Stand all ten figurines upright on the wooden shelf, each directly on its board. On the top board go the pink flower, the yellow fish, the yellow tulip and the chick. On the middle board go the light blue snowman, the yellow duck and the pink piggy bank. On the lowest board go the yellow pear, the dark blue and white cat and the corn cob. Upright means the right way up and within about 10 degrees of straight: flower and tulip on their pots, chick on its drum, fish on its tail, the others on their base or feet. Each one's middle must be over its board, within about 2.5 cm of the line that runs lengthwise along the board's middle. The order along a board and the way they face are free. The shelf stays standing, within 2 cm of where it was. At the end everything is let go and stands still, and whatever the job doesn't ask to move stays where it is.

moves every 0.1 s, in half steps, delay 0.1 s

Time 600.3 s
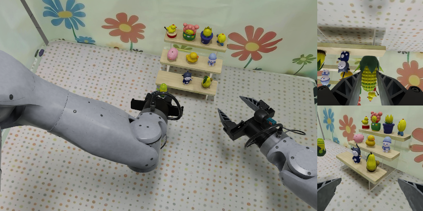C565 R552674331452529583586500550077e609602227 L504675346520549585402504520020e433593295

L515522572529500495490
L508528544510498500490
L508518524
L507508512e498522494
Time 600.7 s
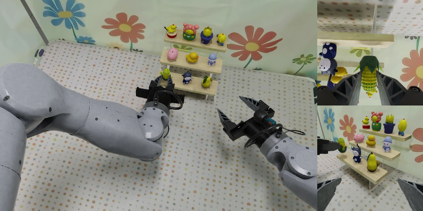C565 R552674331452529582586500551077e609602227 L506679359520532592402503520020e441601294

L504504505e491514494
hold
hold
hold
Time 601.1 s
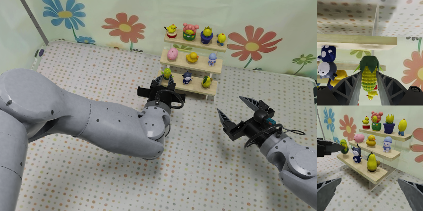C565 R552674331452529582586500551077e609602227 L507680360520532592402503520020e441604293

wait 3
L501502502
L501504504
L502510506500502500490
L504516509
L503516508
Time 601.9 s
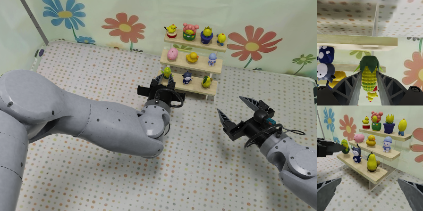C565 R552674331452529582586500551077e609602227 L507681361521532592402503521020e441605293

L502514503
L504508499
L503504498
L504500499502500499521
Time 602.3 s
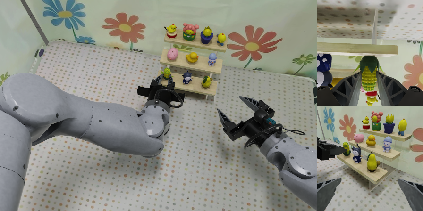C565 R552674331452529582586500551077e609602227 L507683362521532592402503521020e441606292

L503500500502500499521e495510496
L503500498500502500514e494510495
L497502500
hold
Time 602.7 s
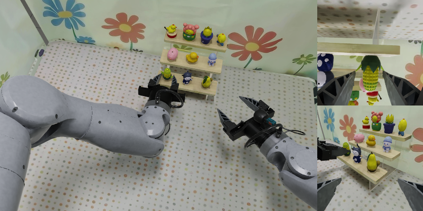C565 R552674331452529582586500551077e609602227 L508683362521532592402504521039e441607292

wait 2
L499498496
L498496491
L492486473
L487476457
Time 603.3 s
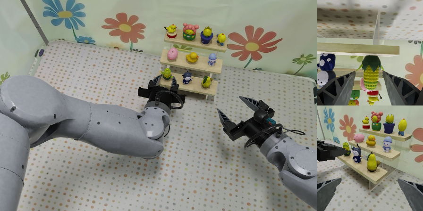C565 R552674331452529582586500551077e609602227 L507682360522532592402504521039e439606292

L486446443501524502518
L484418437504548502518
L469392456505554504531
L468380469505554504523e362396457
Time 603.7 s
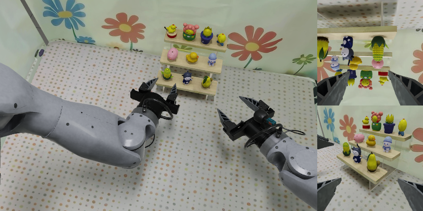C565 R552674331452529582586500551077e609602227 L506670348542531585410503544060e426595292

L472380483506538501512e384414448
L470398490503520500500
L486430491502512499500
L488456497
